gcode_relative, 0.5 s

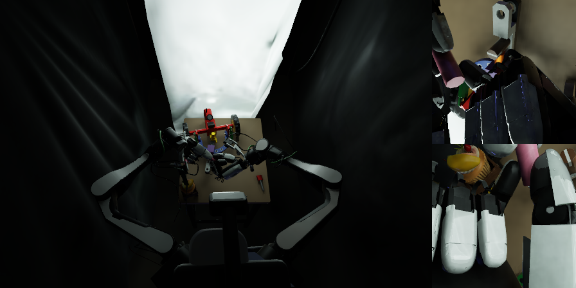R 390 44 140, 46 45 -76, 82 -55 17, 14, tips 49 88 59, 51 48 64, 27 74 -2, 39 71 -18, 48 69 -36. L 398 63 149, 7 -94 -34, 41 33 -85, 14, tips 33 -98 63, 36 -47 71, 25 -74 9, 40 -72 -4, 57 -69 -15. Camera -100 38 1163, 49 -1 -87, 1 -100 1

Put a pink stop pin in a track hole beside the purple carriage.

T1 G91 G1 X0.7 Y0.0 Z-0.2 A-0.1 B-0.1 C0.2 S31.2
T1 M100 (thumb) 0.1 3.3 1.0
T1 M100 (index) 0.0 -1.3 0.6
T2 G91 G1 X0.1 Y-0.1 Z-0.2 A0.0 B0.0 C-0.2 S0.0
T2 M100 (index) 0.0 -0.9 -0.3
